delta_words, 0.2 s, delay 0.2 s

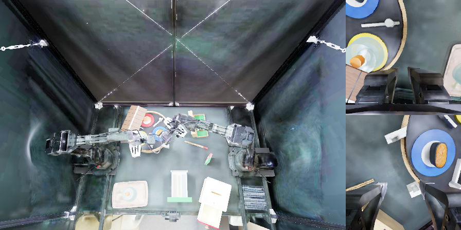R -7 1071 370, -19 98 -3, -77 -14 62, 48. L -215 1056 267, 3 100 0, 16 -1 -99, 13. Camera 1245, 0 91 42, 100 0 0

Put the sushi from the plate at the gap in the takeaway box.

R left 10 up 1 near 3 ccw 1 tipleft 1 L left 17 down 8 near 27 cw 4 tipleft 2 close 1
